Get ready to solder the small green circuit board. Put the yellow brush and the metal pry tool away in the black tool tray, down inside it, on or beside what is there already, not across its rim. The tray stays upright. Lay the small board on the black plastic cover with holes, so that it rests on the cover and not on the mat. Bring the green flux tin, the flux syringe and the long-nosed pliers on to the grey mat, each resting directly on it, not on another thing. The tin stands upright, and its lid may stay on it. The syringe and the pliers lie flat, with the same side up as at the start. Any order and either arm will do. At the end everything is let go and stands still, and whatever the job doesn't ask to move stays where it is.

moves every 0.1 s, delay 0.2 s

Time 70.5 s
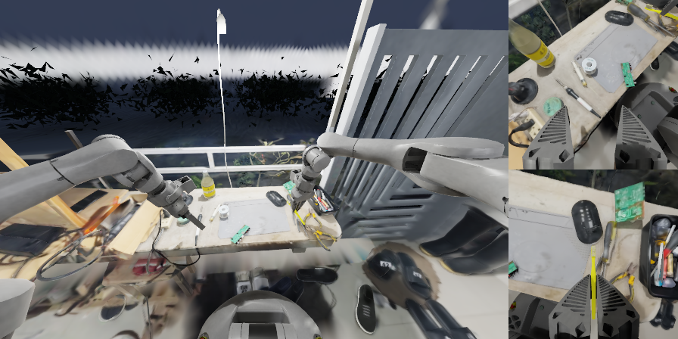C532 R554649381496599513595500530011e599547309 L434635356520595524576500435119e381535270 E500533

hold
R508494506500501500500
R517487512501502500500
R531481523503503500500
R542479530504504500500
R549484533504505500500
R550490534504505501500
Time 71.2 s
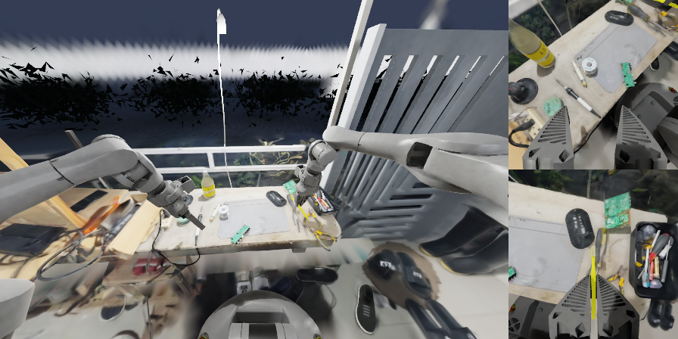C532 R562643388495599516596500528011e599545310 L434635356520595524576500435119e381535270 E500533

R551496534504504501500e497492503
R549499534504504501500e491493506
R540509532505504500500
R531522526504503500500
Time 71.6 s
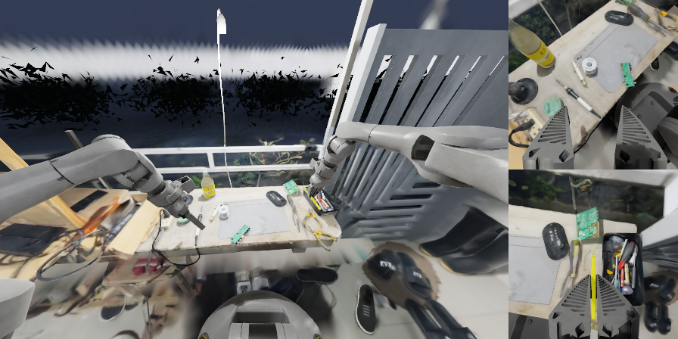C532 R585640402495597522598501521011e597543311 L434635356520595524576500435119e381535270 E500533

R518533511
R506535502
R501529498
R502522497
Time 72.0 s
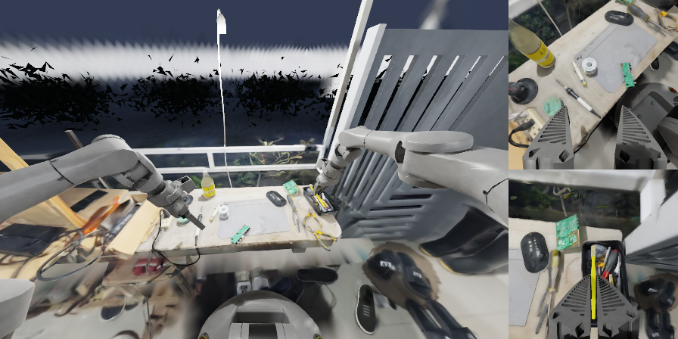C532 R592649410495596526598501518011e591547313 L434635356520595524576500435119e381535270 E500533

R502515497
R503512497
R503508497499500499514
R503506498499500499514
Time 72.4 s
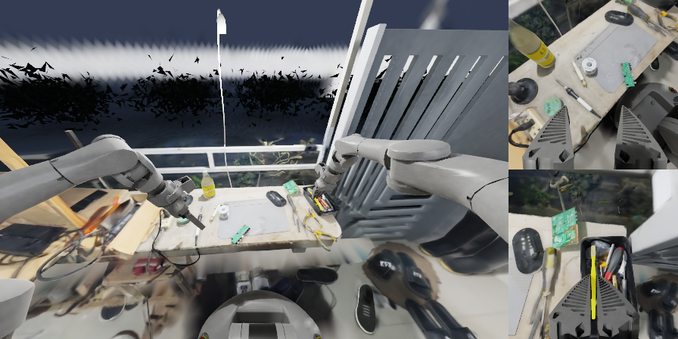C532 R592654410495596526598501518011e588550314 L434635356520595524576500435119e381535270 E500533

R503505498500499499510
R503505497e504501498
R503503498
R505506494
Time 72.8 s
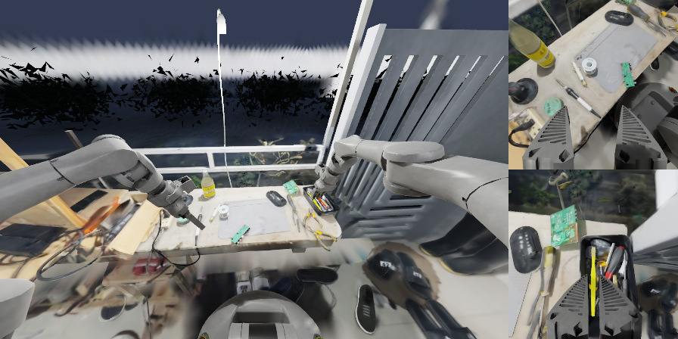C532 R592654411494596526598501519023e587551314 L434635356520595524576500435119e381535270 E500533

R503503498
Re497500501
hold
hold
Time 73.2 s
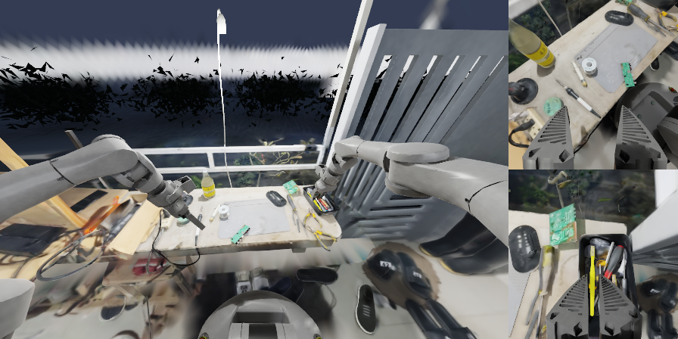C532 R593656409495597525598500519023e588552313 L434635356520595524576500435119e381535270 E500533

hold
hold
hold
R501487500
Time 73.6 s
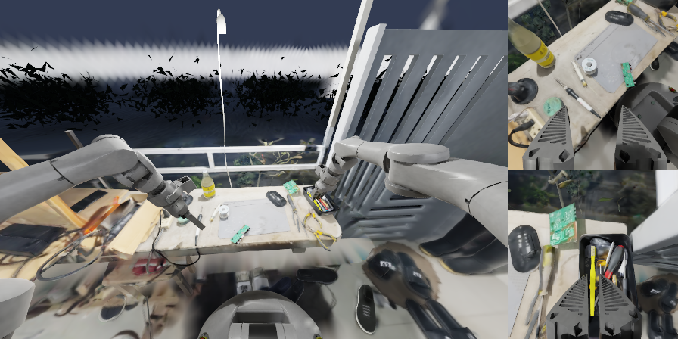C532 R593656409495597525598500519023e588552313 L434635356520595524576500435119e381535270 E500533

R500474500
R499460497
R499455491500499501500
R502469477499488500505
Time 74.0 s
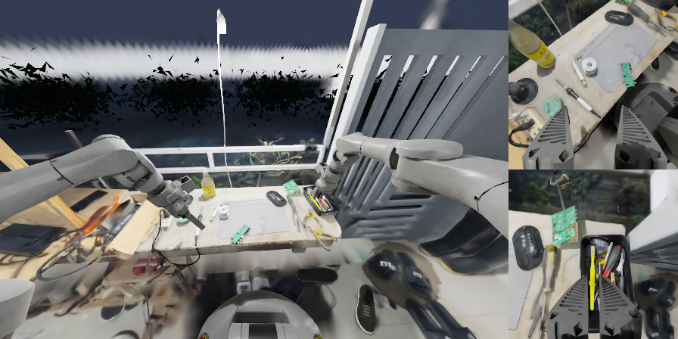C532 R592650408496597525598500519023e592549312 L434635356520595524576500435119e381535270 E500533

R501483468499478499505
R502496457499475499507
R499501454500475500505
R498504451499475500506
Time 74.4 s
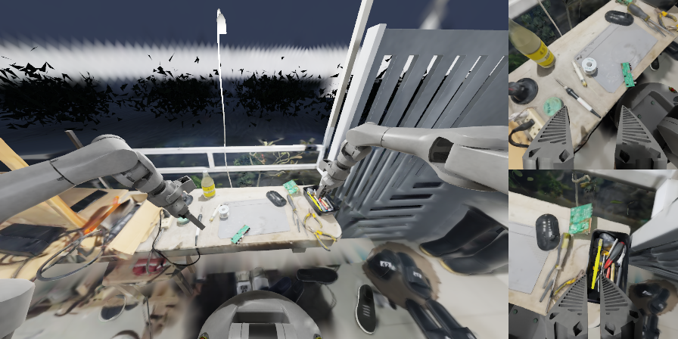C532 R592642396492598521592499540028e607541305 L434635356520595524576500435119e381535270 E500533

R497504452499475500505
R496503453499474500507
R496503452499474500505
R496503452499475500506
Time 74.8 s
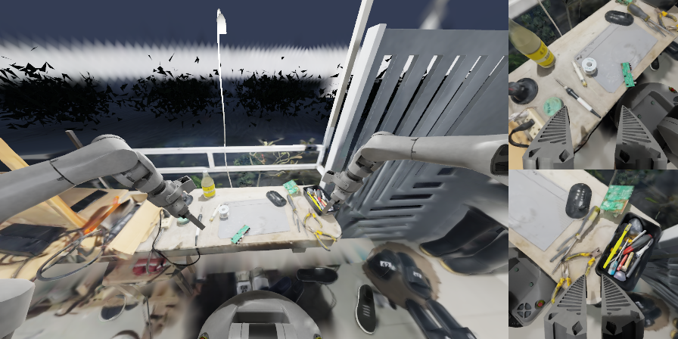C532 R593646373487598513567499574035e622537288 L434635356520595524576500435119e381535270 E500533

R495504452499475500505
R495500473499485501500
R495496494500496502500
R499497502e501504498
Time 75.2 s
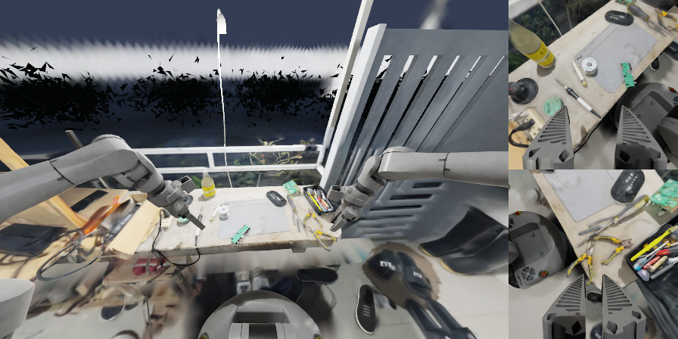C532 R592649356486599507543500591040e629536277 L434635356520595523576500435119e381535270 E500533

Re500504498
R500503496
R500501497
hold
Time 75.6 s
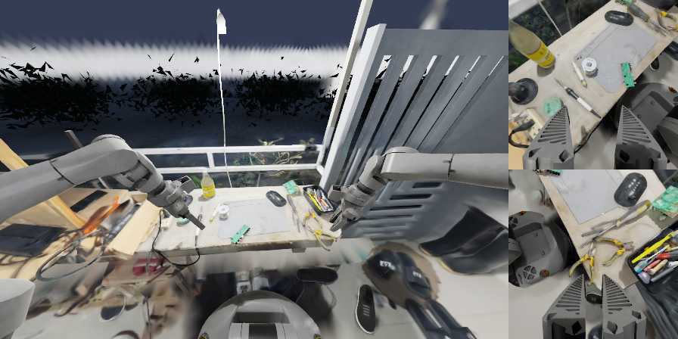C532 R592648356484599507541500591040e629537276 L434635356520595523576500435119e381535270 E500533

hold
hold
hold
hold
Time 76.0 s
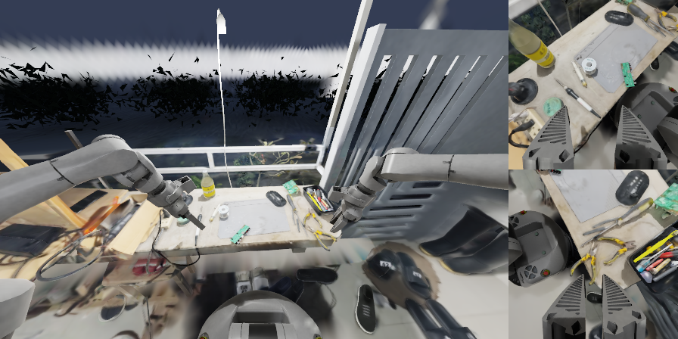C532 R592648355484599507541500591040e629537276 L434635356520595523576500435119e381535270 E500533

hold
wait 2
R498513501
R495525502
R494532502
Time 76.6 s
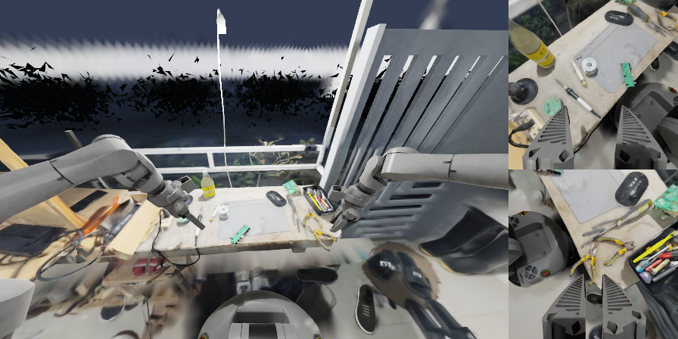C532 R591649355484599507541500591040e629538277 L434635356520595523576500435119e381535270 E500533

R494532501500501500500
R496525500
R498519499
R499512501
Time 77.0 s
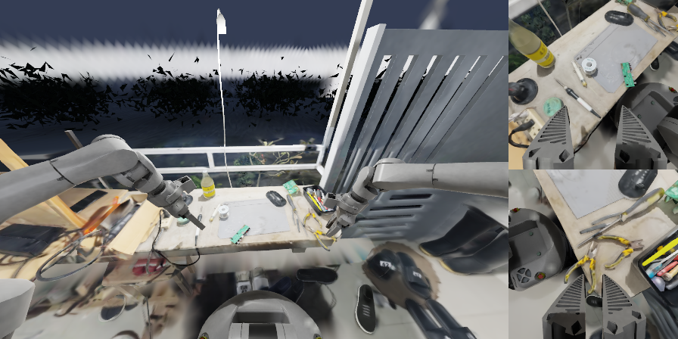C532 R590660356485599507541500591040e627540279 L434635356520595523576500435119e381535270 E500533

R499508501
R500504502500500500460
R500501502500500500460
R499500501500500500479
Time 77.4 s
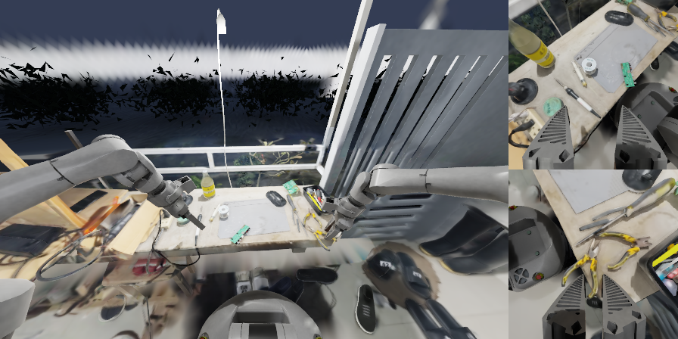C532 R589664356485599507541500591030e627542280 L434635356520595523576500435119e381535270 E500533

R499500501500500500481
R499500501500500501481
R500500501500500501481
hold
hold
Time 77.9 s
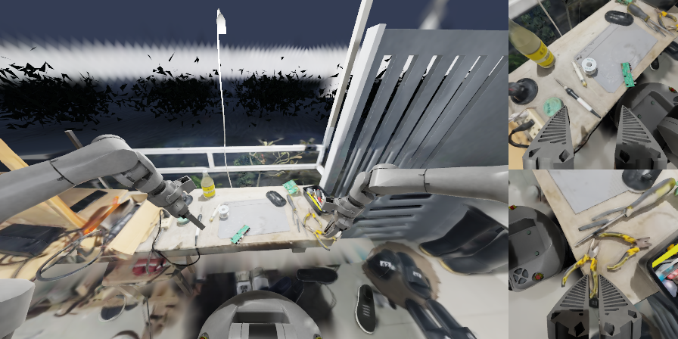C532 R589664356484599507541500591020e626542281 L434635356520595523576500435119e381535270 E500533

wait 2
R500492499
R500484499
R500476502
R501472503
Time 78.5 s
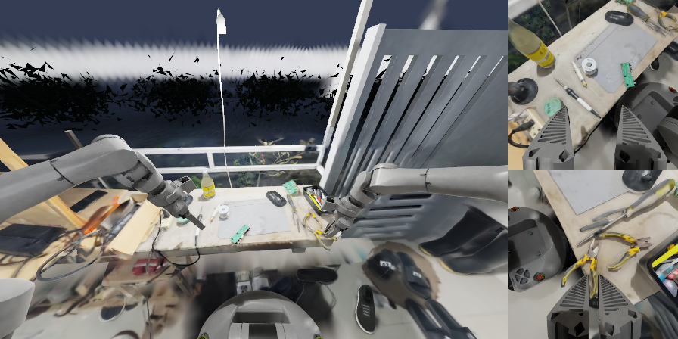C532 R589662355483598506541501591020e627541280 L434635356520595523576500435119e381535270 E500533

R502471503
R502471503
R502482502
R502493502
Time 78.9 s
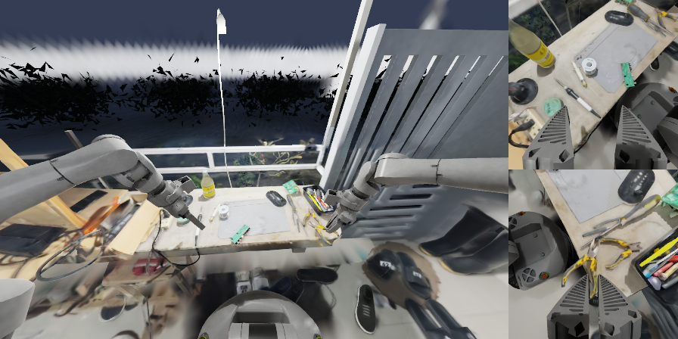C532 R589651356483598506541501591020e628538278 L434635356520595524576500435119e381535270 E500533

R502499500
hold
R502499500
hold
hold
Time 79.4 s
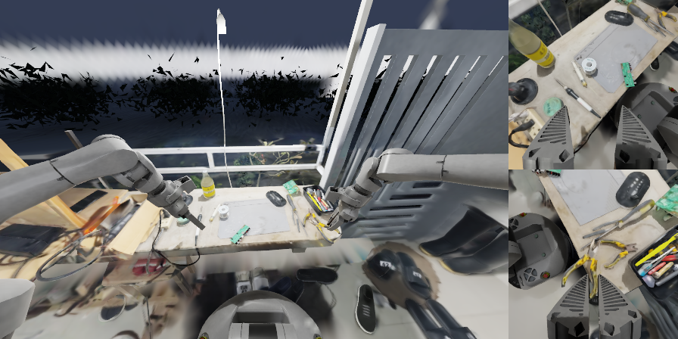C532 R589650356484598507541501591020e628537278 L434635356520595523576500435119e381535270 E500533

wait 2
R488500506500498499490
R476500513500495499490
R459500523501491500490
R448501528501489501490
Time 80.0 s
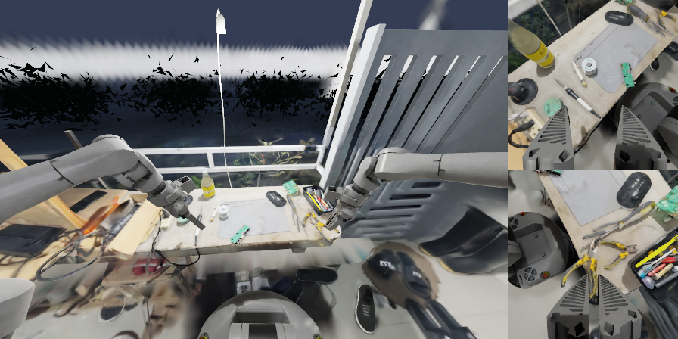C532 R587649357485599506539501592020e627537281 L434635356520595523576500435119e381535270 E500533

R441501529500487501490
R439502529499486500490
R437502528499486500490
R437502528500487501490e454515536
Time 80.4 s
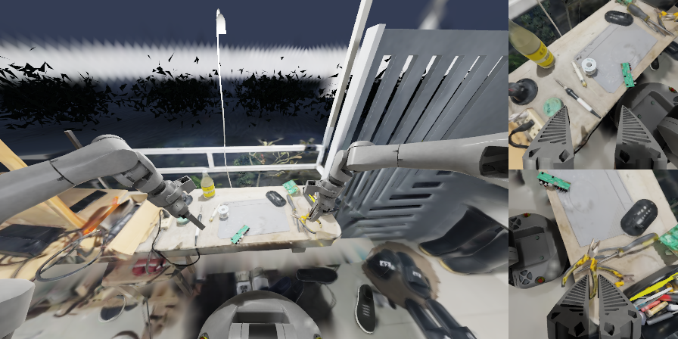C532 R568649369484599504525500597020e617537296 L434635356520595523576500435119e381535270 E500533

R438502529500487501490e450518532
R439507525499487500490
R441511525500487500490
R443516524500487501490
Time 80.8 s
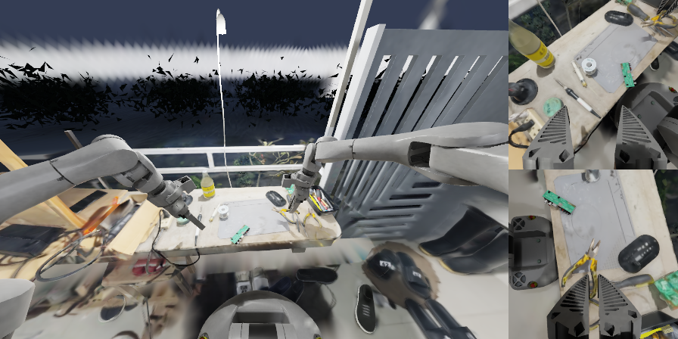C532 R545648382484599501508500600020e598541310 L434635356520595524576500435119e381535270 E500533

R461526513499492501490
R476533503499497501490
R489529498
R493521497
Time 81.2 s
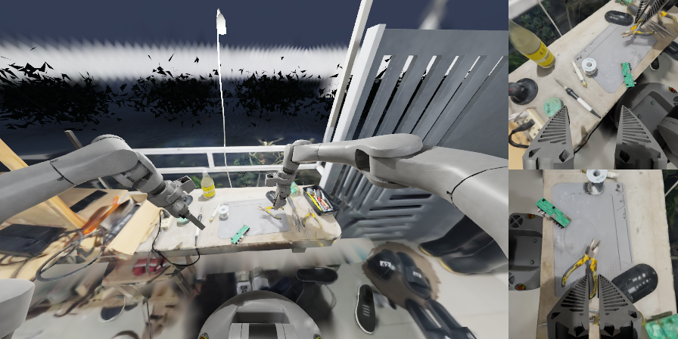C532 R529655391484599499494500600020e578549317 L434635356520595524576500435119e381535270 E500533

R495514499
R495510500
R496505500501499501521
R496502500501499501521
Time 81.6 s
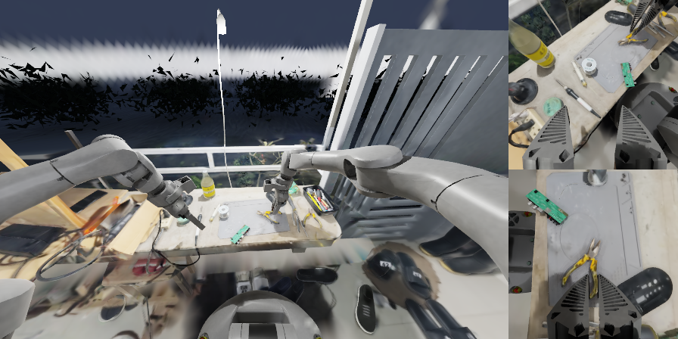C532 R528663390484599498494501600020e573555316 L434635356520595524576500435119e381535270 E500533

R497501500500500501518
R498500501
R497500500
R496500499
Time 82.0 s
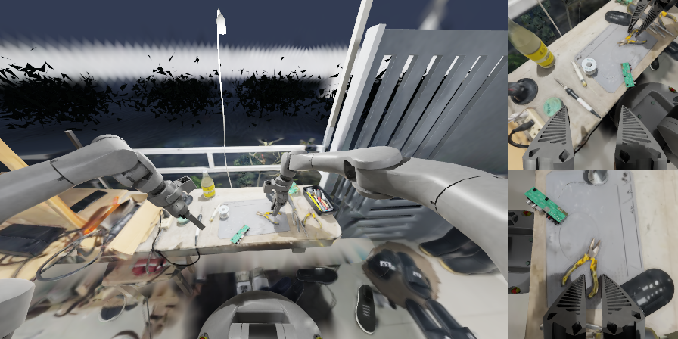C532 R527664390484599499494500600038e573555316 L434635356520595524576500435119e381535270 E500533

R497501499
R498501499
hold
hold
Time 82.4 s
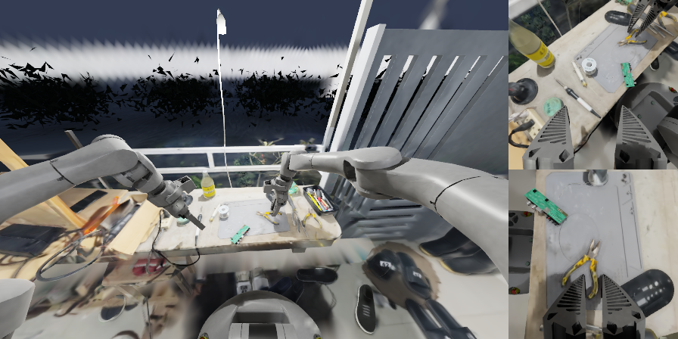C532 R527664390483599499494500600038e573555316 L434635356520595524576500435119e381535270 E500533

hold
R500488500 L493500506
R500476500 L486500512
R498463500 L478497521
R495456498 L477496523
R487464492503493495506 L477496523
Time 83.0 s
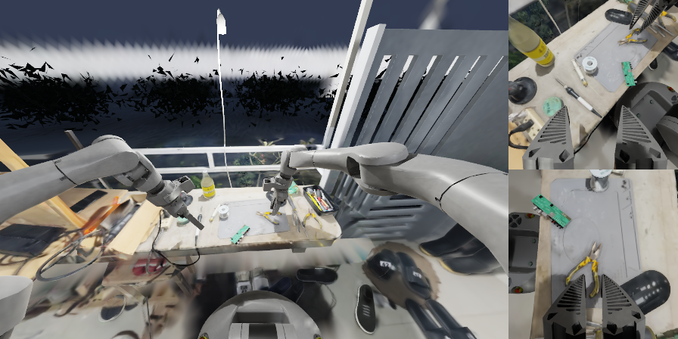C532 R526659389483598498493501600038e575552317 L432636357521595522575498434119e381535271 E500533

R481475487506485491506 L478495523
R472488479507481489508 L479496523
R467494476508480488506 L479496523
R465498474508479488508 L486496516
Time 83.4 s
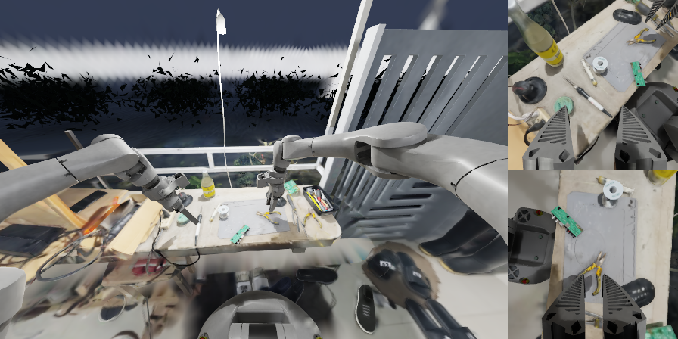C532 R519647384491600501480497598043e576542319 L424636364521595522576498435119e381534273 E500533

R464498474507478488506 L494496510
R464499473507479488508 L496499505
R464499472507479487506 L496500504
R464499472508479487509 L496500503
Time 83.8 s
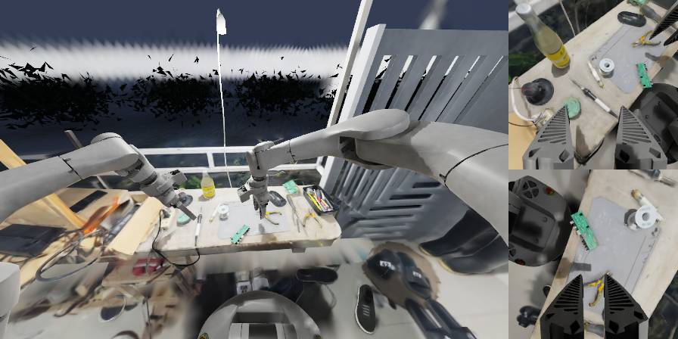C532 R505647373505599510451494587051e566536321 L420635368521595523576499435119e382533275 E500533

R463499472508478488507 L496499503
R464500472507478488508 L497499502
R465500472507479487506 L498499502
R479499484505488492500
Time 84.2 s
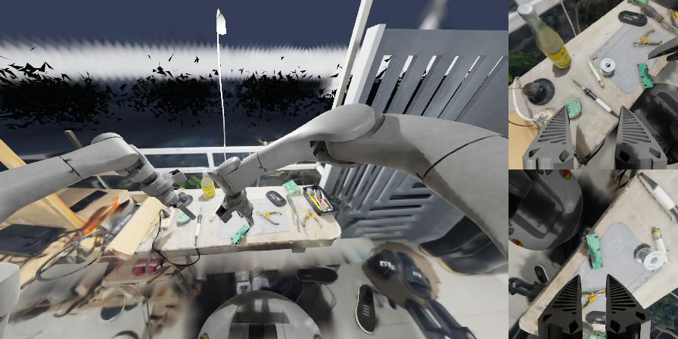C532 R490648362517596523427497568061e549533319 L420635369520595523576500435119e382533275 E500533

R493498496502496498500
R503497505
R503498505
R503499504
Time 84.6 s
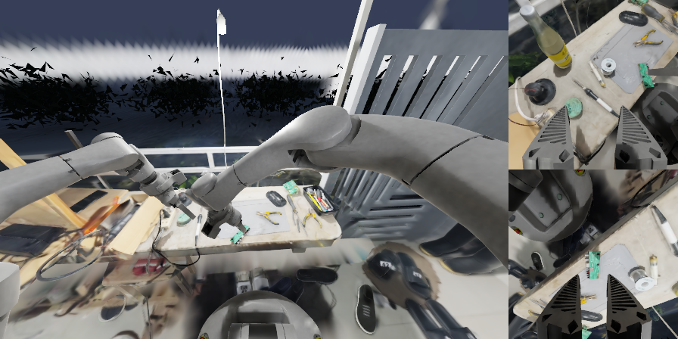C532 R482648355521593530418501557064e538533316 L419635369520595523576500435119e382533275 E500533

R503499504
R502499504
R501499503
hold
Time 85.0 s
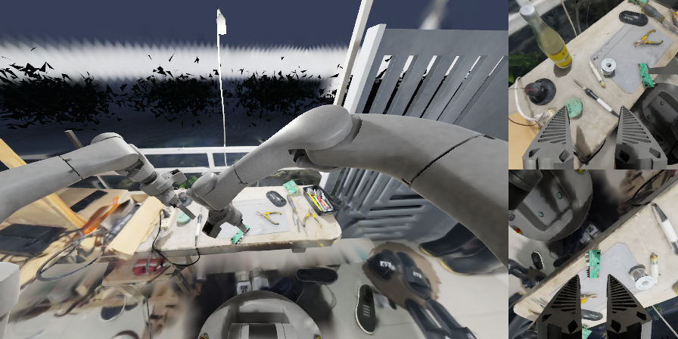C532 R482648356521593530418500557064e538533316 L419635369520595523576500435119e382533275 E500533

hold
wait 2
R500512500501501499500
R501525499
R499533494500501499500
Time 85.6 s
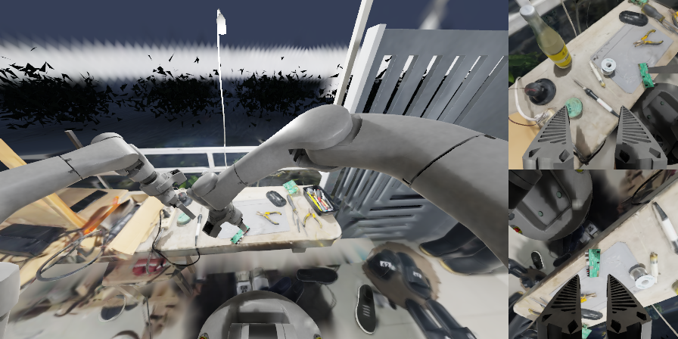C532 R483648358522592532418500557064e537535316 L419635369520595523576500435119e382533275 E500533

R499534494
R498527493
R498520493e500523496
R498514495e502519497
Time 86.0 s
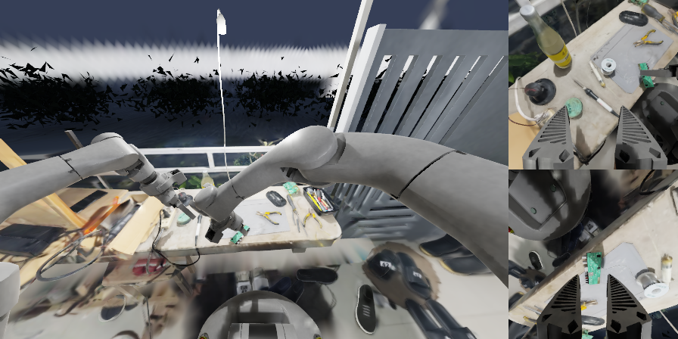C532 R484659358524592532419500558064e535542314 L419635369520595523576500435119e382533275 E500533

R500512491
R499507493499501500495
R499503495499501500495
R499502496499500500490
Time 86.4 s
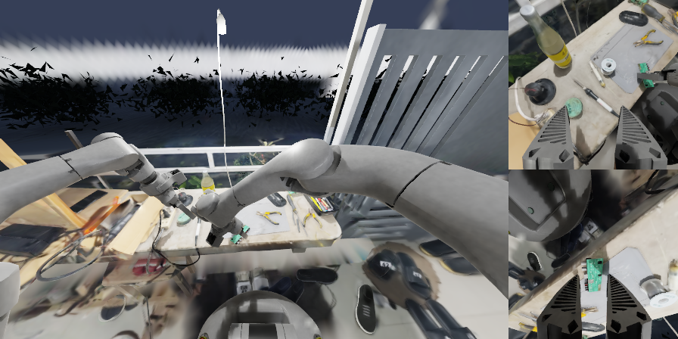C532 R483663357523592533419500558064e535547313 L419635369520595523576500435119e382533275 E500533

R499502495499500500490
R499502495499500500490
R499502495499500500490
R499501496499500500490
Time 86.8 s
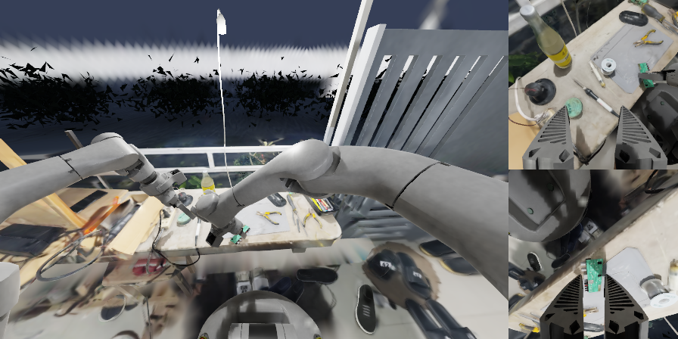C532 R483663357524592533419500559050e535548313 L419635369520595523576500435119e382533275 E500533

R499501497500500500490
R499501498500500500490
R499500499500500500490
R499500499500500500495
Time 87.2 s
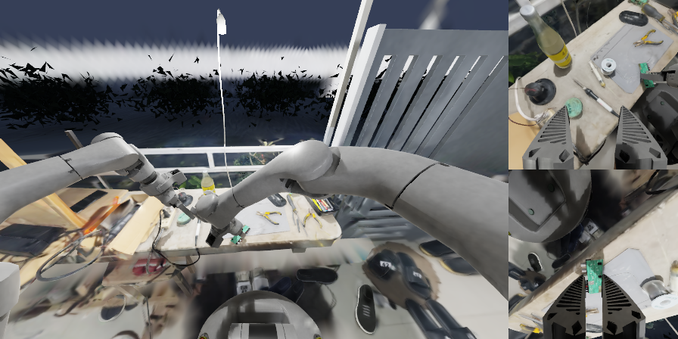C532 R483664357524592532419500559038e535548313 L419635369520595523576500435119e382533275 E500533

R499500499500500500495
R500500499500500500495
R500500500500500500505
hold
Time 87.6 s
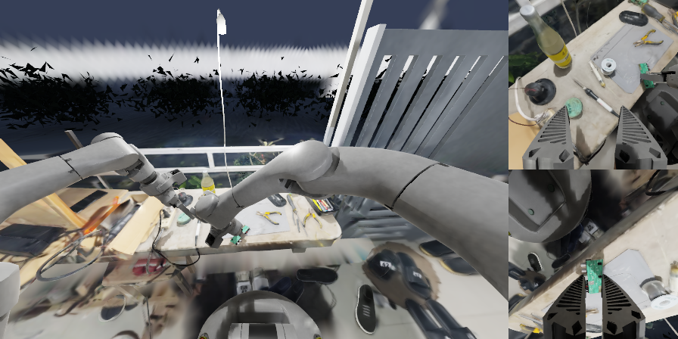C532 R483664356524592532419500559038e535547313 L419635369520595523576500435119e382533275 E500533

hold
R500492500
R500484499
R502476503
R503471505
R502469505
R502469505
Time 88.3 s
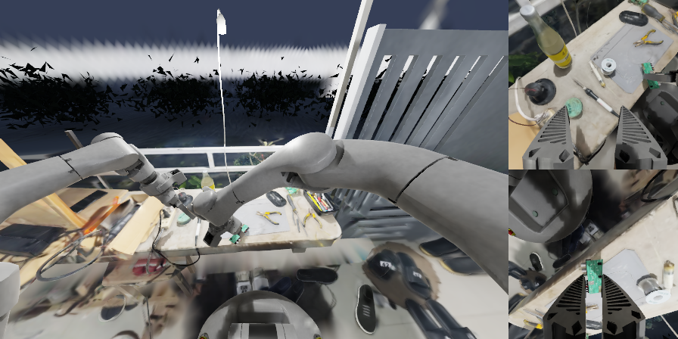C532 R482658355523592532419501558038e536543314 L419635369520595523576500435119e382533275 E500533

R502481505
R503492505
R502497503
R502497503
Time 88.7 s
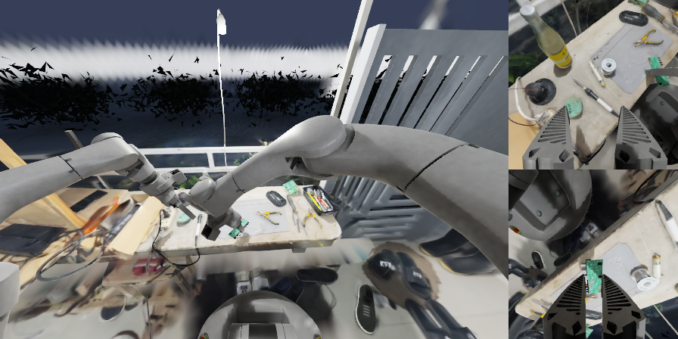C532 R482650355523592532419501558038e537537315 L419635369520595523576500435119e382533275 E500533

R502498503
R502498503
R501498502
hold
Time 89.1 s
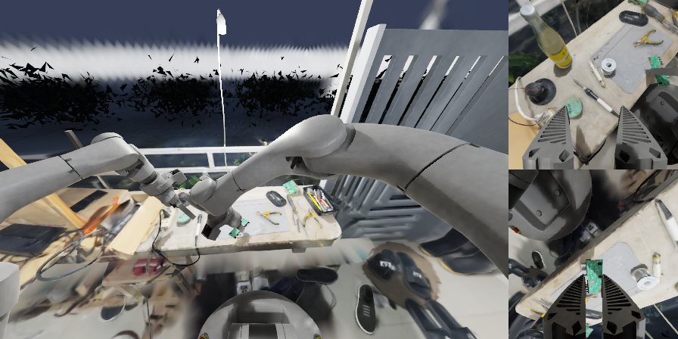C532 R483649356524592532419500558038e537537316 L419635369520595523576500435119e382533275 E500533

hold
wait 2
R508500510500496500500
R517500521500491500500
R528499537500485500500
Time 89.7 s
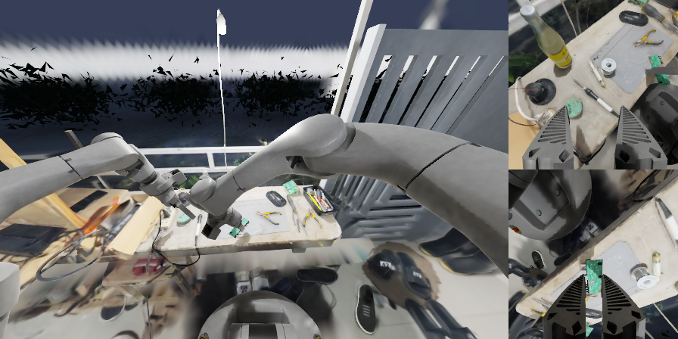C532 R483649356523592532418501558038e539536316 L419635369520595523576500435119e382533275 E500533

R536498546500482500500
R540497550500481500500
R541497550500480501500
R541497550500480501500
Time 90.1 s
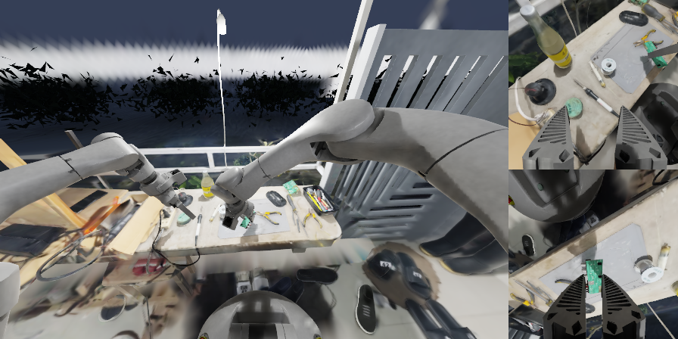C532 R495649371516592536408501539038e553530320 L419635369520595523576500435119e382533275 E500533

R541497549499481500500
R541497550500481500500
R542497550500480500500
R542498548499480500500
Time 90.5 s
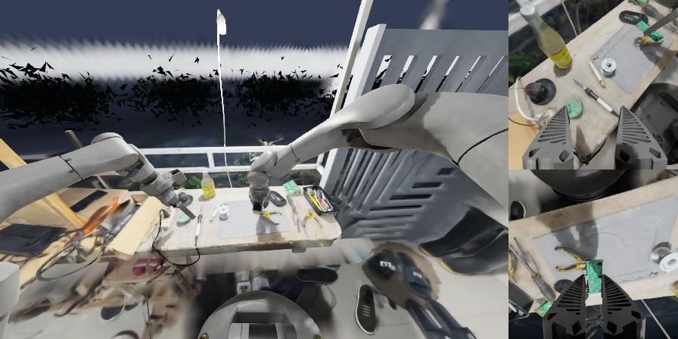C532 R510648391504592539401500510038e569525321 L419635369520595523576500435119e382533275 E500533

R543498548499481499500e511517499
R540509542499482499500e501529500
R536521535498483500500
R524532518498490499500
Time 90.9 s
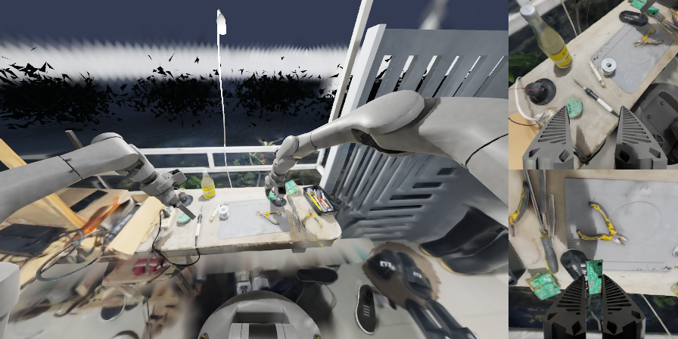C532 R528646415491591540403500478038e574530320 L419635369520595523576500435119e382533275 E500533

R510538503498498499500
R501534495
R501526494
R500518494
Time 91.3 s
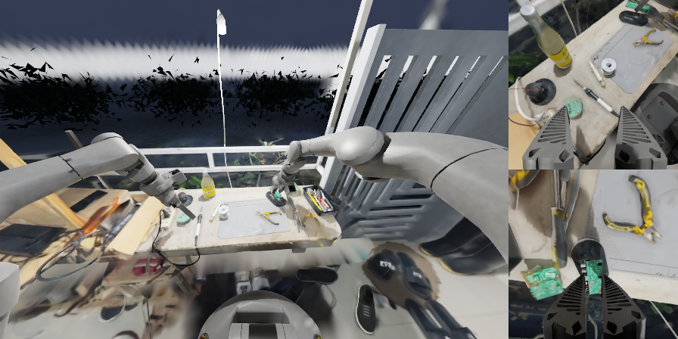C532 R535655422488592538405500470038e570543320 L419635369520595523576500435119e382533275 E500533

R501513495
R501509495499499500527
R501506496499499500527
R502504497500499499516
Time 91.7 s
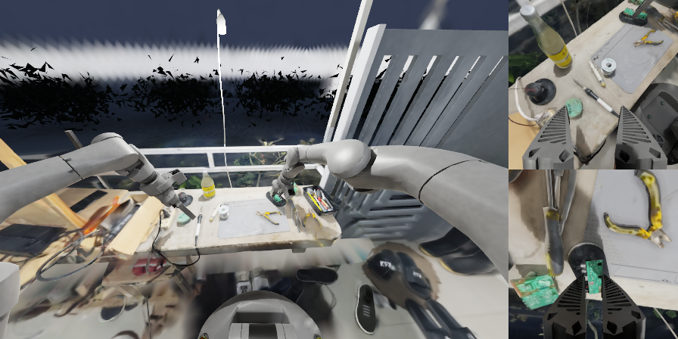C532 R534660421488592538405500470043e567549318 L419635369520595523576500435119e382533275 E500533

R502504497
R502501498
R501500500
Re498504499
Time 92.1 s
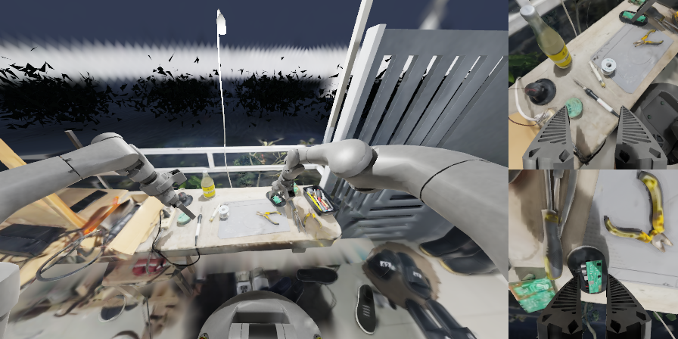C532 R534662420488592537405500469062e568549318 L419635369520595523576500435119e382533275 E500533

R500502498
R502504496
R500503497
R500499501
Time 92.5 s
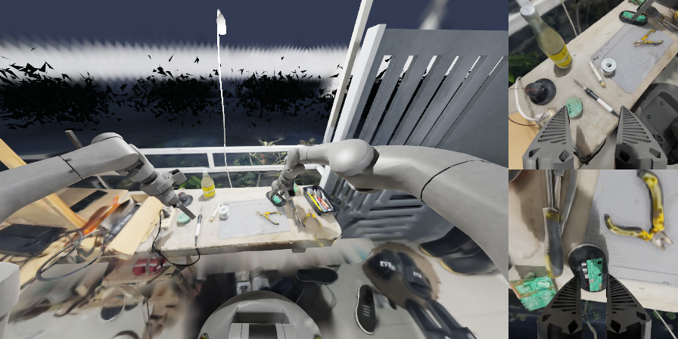C532 R535662420488592537405500469062e568549318 L419635369520595523576500435119e382533275 E500533

R500498502
R499498502
hold
hold
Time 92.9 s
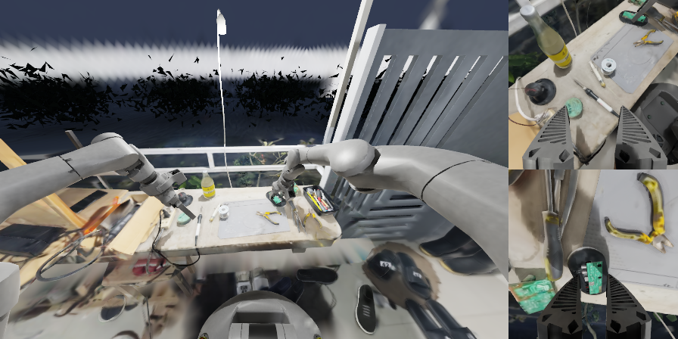C532 R535662420488592537405500469062e568549318 L419635369520595523576500435119e382533275 E500533

hold
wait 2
R500489499 L493506503497498502500
R500477499 L486511507494495504500
R503461500 L477514517491491507490
